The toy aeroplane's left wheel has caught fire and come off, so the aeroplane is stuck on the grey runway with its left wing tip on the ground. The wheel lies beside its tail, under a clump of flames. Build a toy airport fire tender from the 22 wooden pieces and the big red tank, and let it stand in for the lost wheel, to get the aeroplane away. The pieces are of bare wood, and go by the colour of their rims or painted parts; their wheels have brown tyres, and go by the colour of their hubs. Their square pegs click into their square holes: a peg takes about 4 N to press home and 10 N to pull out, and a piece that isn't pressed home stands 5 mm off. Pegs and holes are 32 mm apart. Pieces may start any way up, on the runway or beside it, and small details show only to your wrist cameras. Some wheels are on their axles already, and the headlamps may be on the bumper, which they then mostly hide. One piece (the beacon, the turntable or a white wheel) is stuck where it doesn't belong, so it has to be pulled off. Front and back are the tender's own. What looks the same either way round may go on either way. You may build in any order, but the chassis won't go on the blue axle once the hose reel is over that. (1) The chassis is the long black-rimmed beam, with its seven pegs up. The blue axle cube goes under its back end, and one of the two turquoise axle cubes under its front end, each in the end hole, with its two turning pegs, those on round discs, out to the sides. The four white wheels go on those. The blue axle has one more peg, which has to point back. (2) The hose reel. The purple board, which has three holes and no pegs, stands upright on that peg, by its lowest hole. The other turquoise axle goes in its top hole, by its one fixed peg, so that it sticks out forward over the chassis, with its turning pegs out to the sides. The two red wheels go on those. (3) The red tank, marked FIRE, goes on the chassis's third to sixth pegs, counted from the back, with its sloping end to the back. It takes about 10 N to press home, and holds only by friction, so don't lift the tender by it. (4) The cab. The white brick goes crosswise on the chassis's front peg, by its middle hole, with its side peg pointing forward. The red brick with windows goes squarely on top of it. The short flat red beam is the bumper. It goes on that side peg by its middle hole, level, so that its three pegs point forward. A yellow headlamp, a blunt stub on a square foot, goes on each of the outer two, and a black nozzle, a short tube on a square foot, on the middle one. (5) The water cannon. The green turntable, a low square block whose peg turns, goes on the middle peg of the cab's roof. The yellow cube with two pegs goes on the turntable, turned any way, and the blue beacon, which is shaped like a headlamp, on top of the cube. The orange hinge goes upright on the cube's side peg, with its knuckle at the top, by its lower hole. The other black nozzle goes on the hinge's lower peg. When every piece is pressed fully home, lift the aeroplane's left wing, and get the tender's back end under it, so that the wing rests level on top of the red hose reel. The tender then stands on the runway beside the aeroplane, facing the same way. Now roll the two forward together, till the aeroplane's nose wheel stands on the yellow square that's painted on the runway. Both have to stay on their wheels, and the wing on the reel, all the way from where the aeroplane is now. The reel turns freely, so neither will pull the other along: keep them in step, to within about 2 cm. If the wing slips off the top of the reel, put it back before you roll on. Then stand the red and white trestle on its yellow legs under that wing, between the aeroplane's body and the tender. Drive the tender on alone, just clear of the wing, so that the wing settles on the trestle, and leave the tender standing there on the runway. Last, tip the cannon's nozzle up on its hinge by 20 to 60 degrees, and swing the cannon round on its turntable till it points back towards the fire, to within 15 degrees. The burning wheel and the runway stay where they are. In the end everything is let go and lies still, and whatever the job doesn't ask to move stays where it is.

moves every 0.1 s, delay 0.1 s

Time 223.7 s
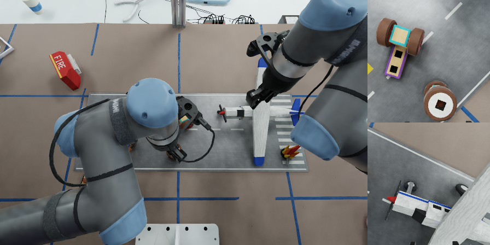C569 R562629316501600498590500543048 L490644284501600499569499428069

R511508502 L502502496
R506504502 L501501498
R503501502 L501501498
R502500502 L501501498
R501500502
